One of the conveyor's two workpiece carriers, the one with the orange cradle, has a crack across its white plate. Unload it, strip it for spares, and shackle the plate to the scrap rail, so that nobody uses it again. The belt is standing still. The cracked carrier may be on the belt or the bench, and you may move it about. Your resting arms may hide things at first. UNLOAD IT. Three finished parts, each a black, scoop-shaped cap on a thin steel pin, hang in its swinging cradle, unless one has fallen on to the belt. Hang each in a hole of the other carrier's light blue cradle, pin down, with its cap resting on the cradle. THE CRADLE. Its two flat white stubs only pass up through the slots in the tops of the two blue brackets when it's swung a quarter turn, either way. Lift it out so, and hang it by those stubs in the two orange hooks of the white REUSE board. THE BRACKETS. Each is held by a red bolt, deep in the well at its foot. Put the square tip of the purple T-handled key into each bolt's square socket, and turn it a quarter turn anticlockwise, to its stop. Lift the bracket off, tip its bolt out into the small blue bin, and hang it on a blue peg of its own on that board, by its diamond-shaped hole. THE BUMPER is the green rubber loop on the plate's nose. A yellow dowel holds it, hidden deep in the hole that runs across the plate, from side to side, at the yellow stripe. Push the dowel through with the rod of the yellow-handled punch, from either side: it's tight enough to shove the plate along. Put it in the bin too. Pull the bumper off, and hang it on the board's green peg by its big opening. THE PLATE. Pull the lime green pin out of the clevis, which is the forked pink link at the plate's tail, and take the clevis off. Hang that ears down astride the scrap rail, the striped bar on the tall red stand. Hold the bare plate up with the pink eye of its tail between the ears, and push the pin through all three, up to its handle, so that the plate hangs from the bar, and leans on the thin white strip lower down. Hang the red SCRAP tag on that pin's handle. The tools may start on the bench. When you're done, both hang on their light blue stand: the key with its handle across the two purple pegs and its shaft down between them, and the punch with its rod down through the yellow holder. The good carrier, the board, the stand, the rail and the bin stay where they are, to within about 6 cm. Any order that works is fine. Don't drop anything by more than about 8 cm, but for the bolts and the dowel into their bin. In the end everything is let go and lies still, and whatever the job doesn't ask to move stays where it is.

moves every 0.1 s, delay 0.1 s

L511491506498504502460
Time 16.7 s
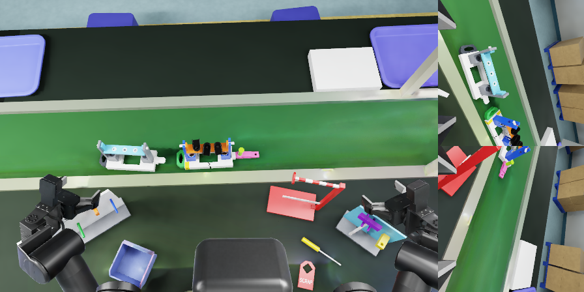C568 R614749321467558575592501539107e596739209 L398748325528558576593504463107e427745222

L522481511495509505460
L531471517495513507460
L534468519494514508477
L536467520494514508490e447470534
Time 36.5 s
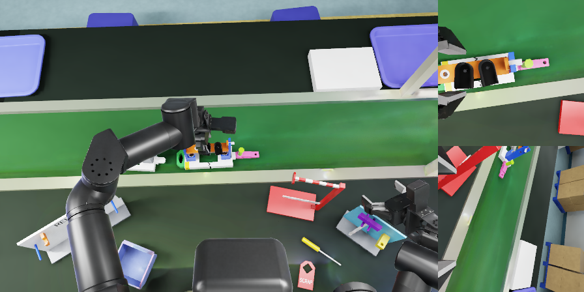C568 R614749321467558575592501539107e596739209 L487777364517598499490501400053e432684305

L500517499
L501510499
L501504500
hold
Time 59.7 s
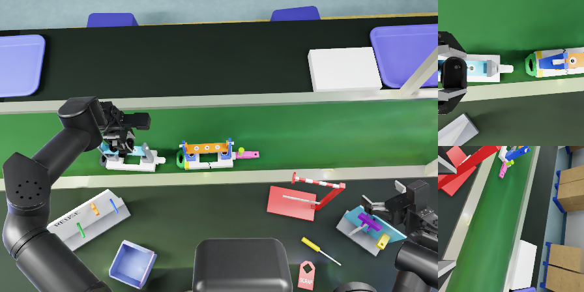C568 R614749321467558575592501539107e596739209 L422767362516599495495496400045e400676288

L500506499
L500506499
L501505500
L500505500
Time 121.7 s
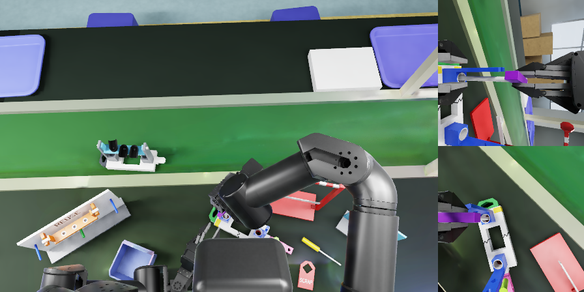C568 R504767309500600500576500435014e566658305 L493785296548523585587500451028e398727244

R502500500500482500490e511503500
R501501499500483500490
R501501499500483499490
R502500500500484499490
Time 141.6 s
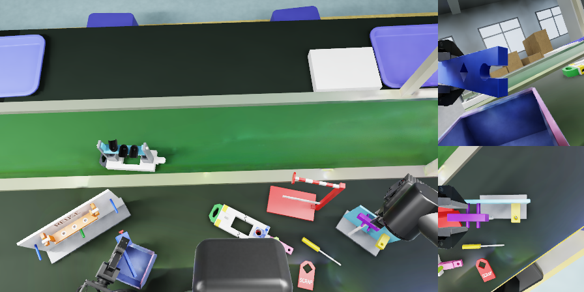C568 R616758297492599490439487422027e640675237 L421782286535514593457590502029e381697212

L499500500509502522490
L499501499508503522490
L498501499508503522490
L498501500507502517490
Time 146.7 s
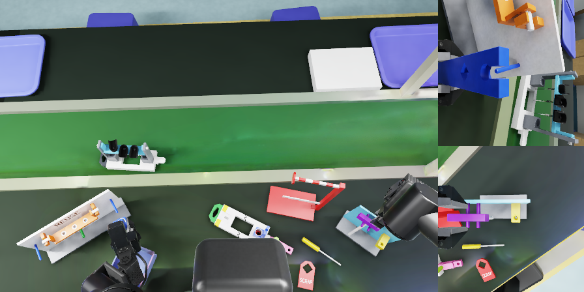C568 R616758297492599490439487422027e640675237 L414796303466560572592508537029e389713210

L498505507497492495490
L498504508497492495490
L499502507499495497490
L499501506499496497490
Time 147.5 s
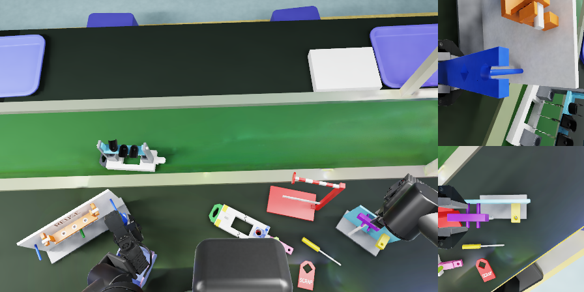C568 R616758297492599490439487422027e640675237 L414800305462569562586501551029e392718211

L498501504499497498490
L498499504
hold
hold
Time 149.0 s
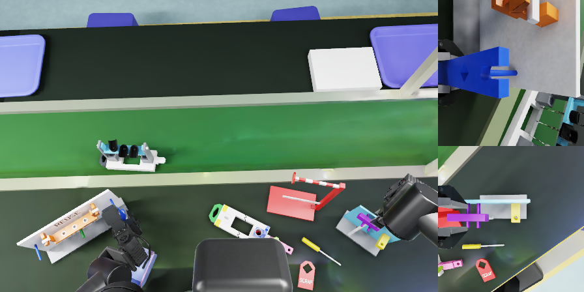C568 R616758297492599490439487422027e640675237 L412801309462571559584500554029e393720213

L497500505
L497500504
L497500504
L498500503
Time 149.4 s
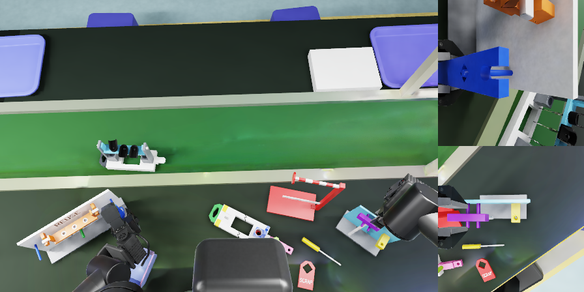C568 R616758297492599490439487422027e640675237 L411801311462571559584500554029e393720214

hold
hold
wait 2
L497501504
L494503509
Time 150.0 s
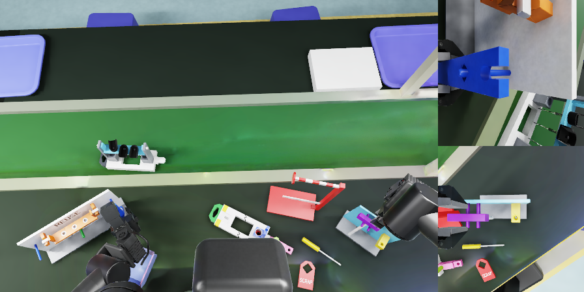C568 R616758297492599490439487422027e640675237 L410801312462571559584500554029e393721214

L495502509
L496501506
L499501502
hold
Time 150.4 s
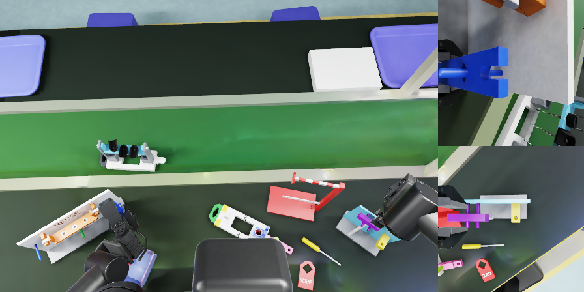C568 R616758297492599490439487422027e640675237 L408802314462571560584500554029e393721216

L500501499500500500516
L500501499500500500516
L500501499499500500514
L500500500500500500505
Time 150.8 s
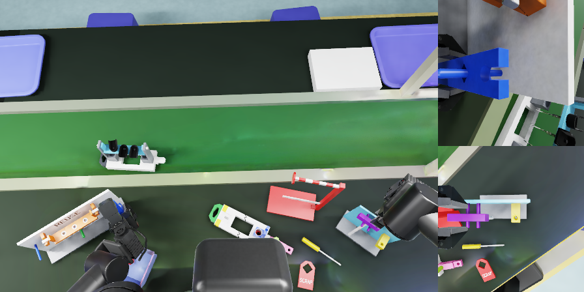C568 R616758297492599490439487422027e640675237 L408802314462571559584500554043e393721216

hold
hold
hold
L505493493
L509485487
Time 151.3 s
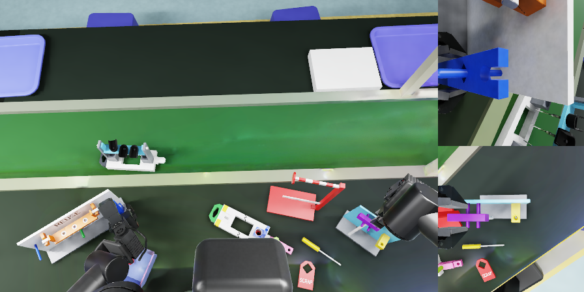C568 R616758297492599490439487422027e640675237 L409802314462571559584500554044e393721215

L511481483
L510480482
L506489489
L502497496
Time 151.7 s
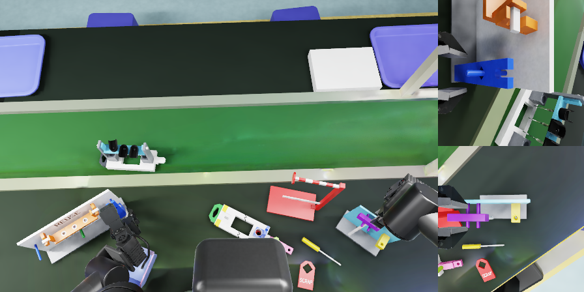C568 R616758297492599490439487422027e640675237 L412795308462571559584500555044e390717213

hold
hold
hold
L516500498500506499500
L531500495500512499500
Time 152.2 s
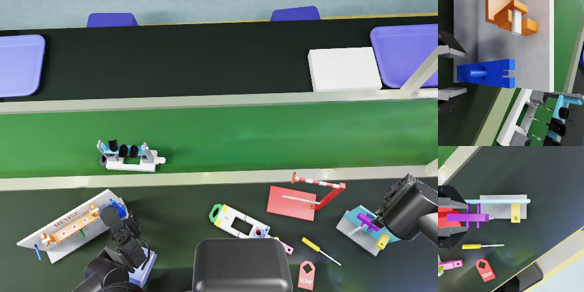C568 R616758297492599490439487422027e640675237 L414794308463571560585499553044e390716212

L524502494500509499500
L524502494500509499500
L531501493500512500500
L532502492500512500500
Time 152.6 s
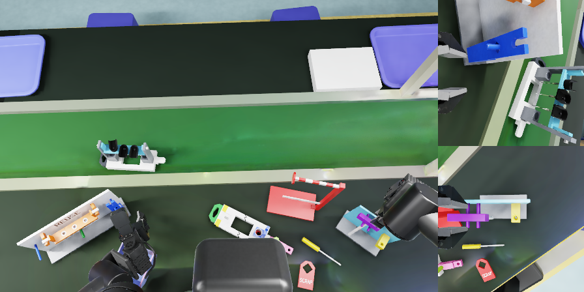C568 R616758297492599490439487422027e640675237 L426794306474570566593499538044e390715212

L533501494500513499500
L536501493500514499500
L532500494500512499500
L532501493500512499500
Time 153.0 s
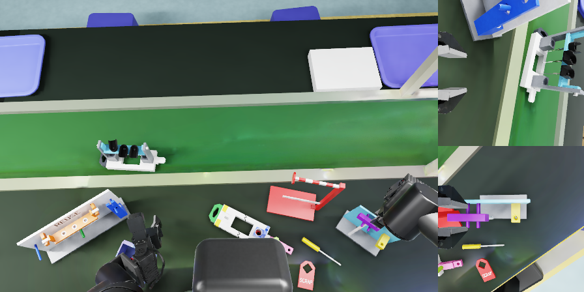C568 R616758297492599490439487422027e640675237 L438794304486570570598498522044e390716213

L535500494501514499500
L532501494500512499500
L532501494500512499500
L536500494501514499500
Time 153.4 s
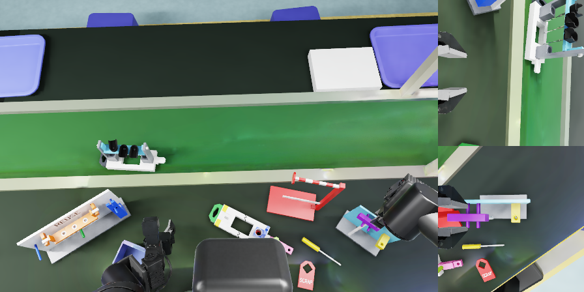C568 R616758297492599490439487422027e640675237 L451795301499570572600497504044e391718214

L533500494501512499500
L533500494500512499500
L536500494500513499500
L532499495501512499500
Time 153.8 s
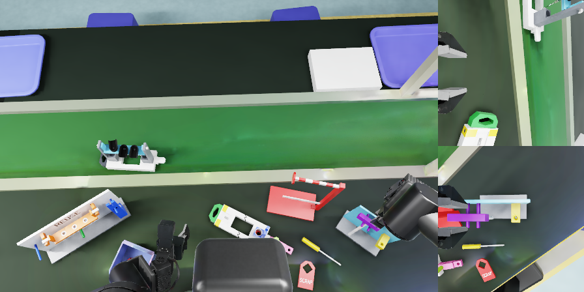C568 R616758297492599490439487422027e640675237 L465795299513569571599497485044e392720216

L533499495501512499500
L536500494501513499500
L533499495501512498500
L532499495500513499500
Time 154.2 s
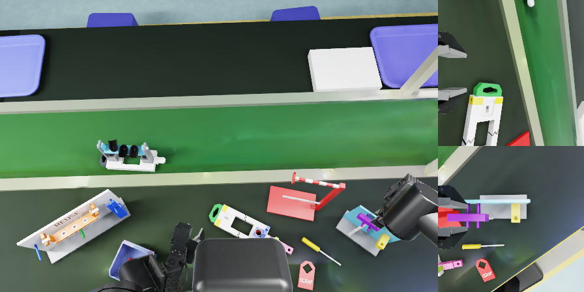C568 R616758297492599490439487422027e640675237 L478795296527568568594496467044e395724218

L535500494501515499500
L530498497501512499500
L527500497500513499500
L531500497501517499500
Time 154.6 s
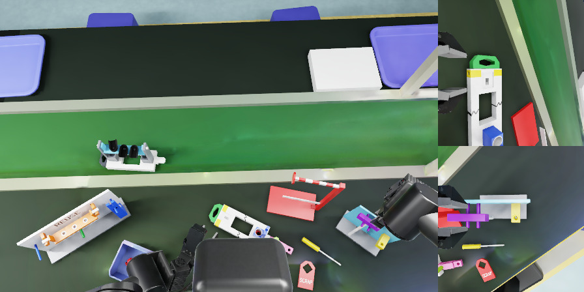C568 R616758297492599490439487422027e640675237 L491795294541568561586495449044e397728223

L529501499502518500500
L527500500502518499500
L523500502501518499500
L521500502501519500500
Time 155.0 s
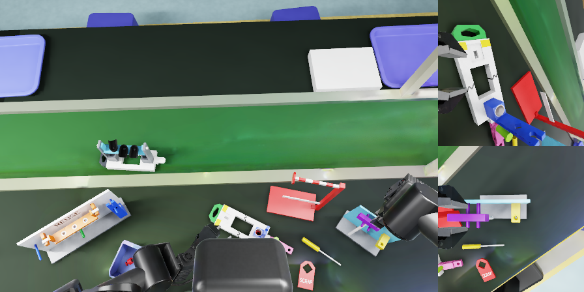C568 R616758297492599490439487422027e640675237 L503796292557566549569494428044e399730230

L518500504502519500500
L517500504502518499500
L514501505502518499500
L514500505502518499500
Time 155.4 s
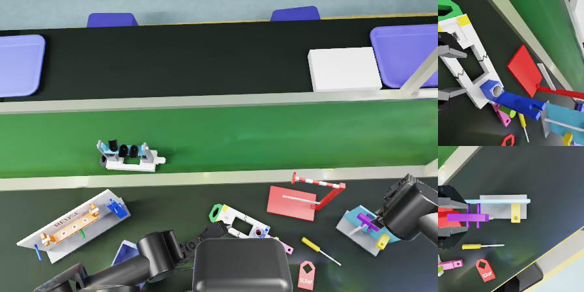C568 R616758297492599490439487422027e640675237 L511796292571564529542495410044e401731240

L511500507502518500500
L511500506502518500500
L510500508502518500500
L510501507501519499500
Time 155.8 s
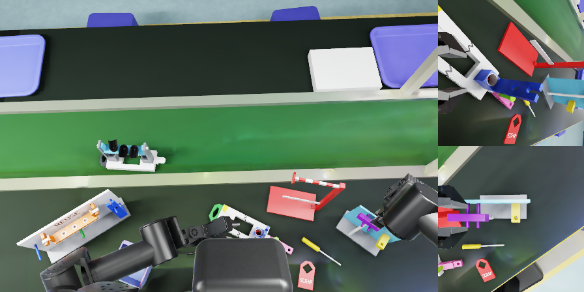C568 R616758297492599490439487422027e640675237 L515796293576564513520496402044e403731249

L509501508502518499500
L508501507502518500500
L509500506502518500500
L509500508502518499500
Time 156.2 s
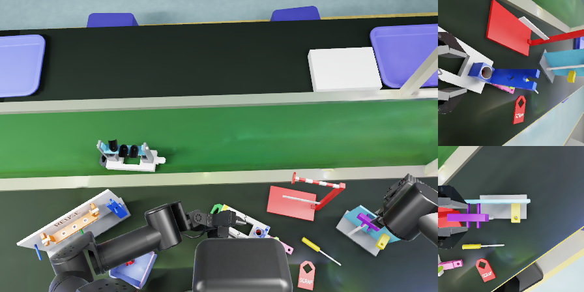C568 R616758297492599490439487422027e640675237 L519796295578562491491497400044e407730258

L506501505501510499500
L505501506501508500500
L505501501500512500500
L506500505501511500500
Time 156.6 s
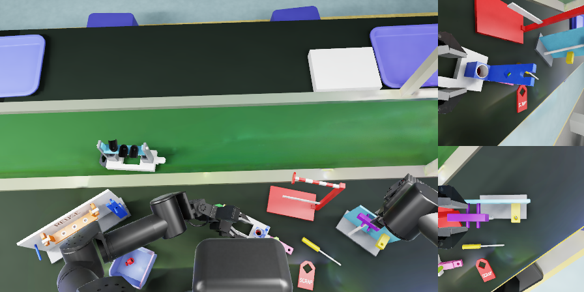C568 R616758297492599490439487422027e640675237 L521797296576562478473498404044e412731264

L504501504501506500500
L504501502501506500500
L504502501501509500500
L506501503501510500500
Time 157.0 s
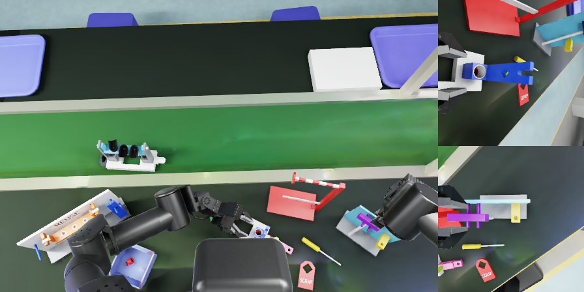C568 R616758297492599490439487422027e640675237 L522797297573562470462499408044e416731269

L504500503500507500500
L503500502500503500500
hold
hold
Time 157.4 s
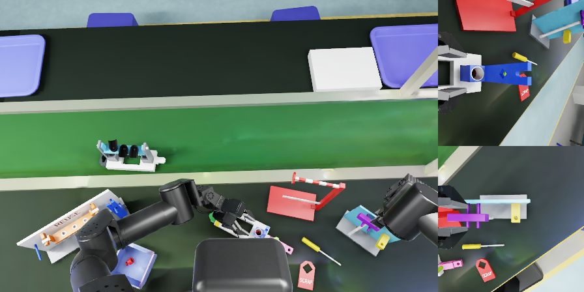C568 R616758297492599490439487422027e640675237 L524797298570562464455500411044e420731272

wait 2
L509508494
L519516489
L522517486
L520516487
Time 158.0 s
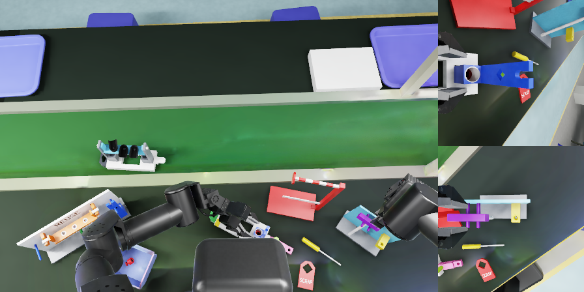C568 R616758297492599490439487422027e640675237 L528801296570562464454500411044e423732272

L512510492
L506505495
L502503499
L501502499
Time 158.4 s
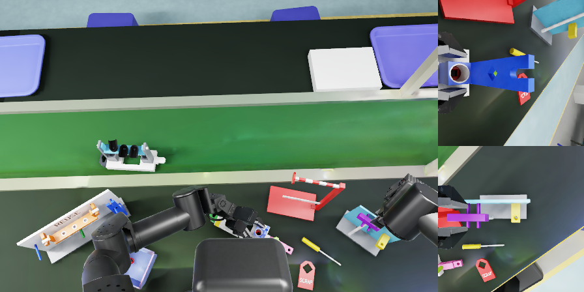C568 R616758297492599490439487422027e640675237 L533804293570562464454500411044e428735271

L500501499500500499460
L500500499500500499460
L500501500500500500469
L500501500500500500472
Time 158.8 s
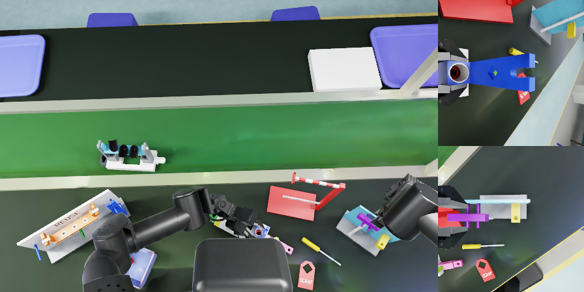C568 R616758297492599490439487422027e640675237 L533804293570561464454500411029e428735271

L500501500500500500472
L499501500500500500472
L499493500
L500486500
L501474500
L501466501
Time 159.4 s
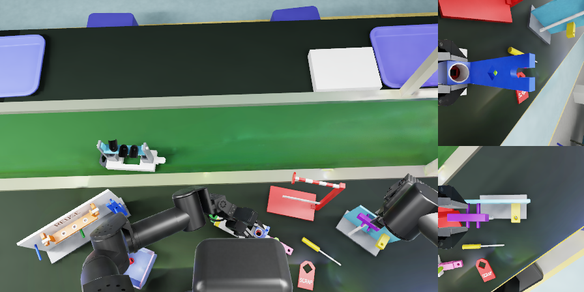C568 R616758297492599490439487422027e640675237 L533800292570562463454499411029e426734271

L501476502
L501490502
L500498501
L500498500
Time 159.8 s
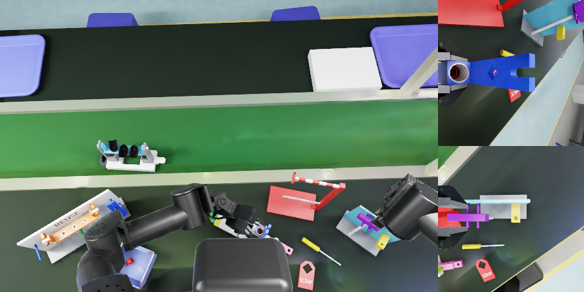C568 R616758297492599490439487422027e640675237 L533794293570561464454500411029e424733272

L500498500
L500498500
L501498500
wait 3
L499500500500498499490e497501496
L495502501502492497490e488504486
L486506501504486495490e477507471
